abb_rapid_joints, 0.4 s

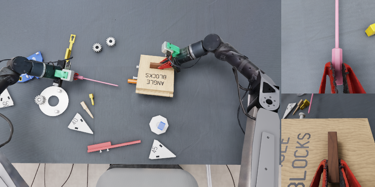R joints 21 156 -120 46 -60 -56, 500 -84 88, -19 80 -57, 88 -12 -46, 12. L joints -20 131 -105 -32 59 97, 468 294 63, -5 -63 -77, -96 24 -13, 13. Camera 279 0 995, 11 1 -99, -2 -100 -1
T_ROB_R: MoveAbsJ [20.6,155.9,-120.0,46.4,-59.9,-56.4], vmax, fine, tool0;
T_ROB_R: g_MoveTo 11.9;
T_ROB_L: MoveAbsJ [-19.8,131.1,-105.3,-31.6,59.0,97.0], vmax, fine, tool0;
T_ROB_L: g_MoveTo 13.1;

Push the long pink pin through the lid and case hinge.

T_ROB_R: g_MoveTo 0.0;
T_ROB_L: MoveAbsJ [-16.2,120.9,-85.2,-28.4,35.5,99.6], vmax, fine, tool0;
T_ROB_L: g_MoveTo 0.0;
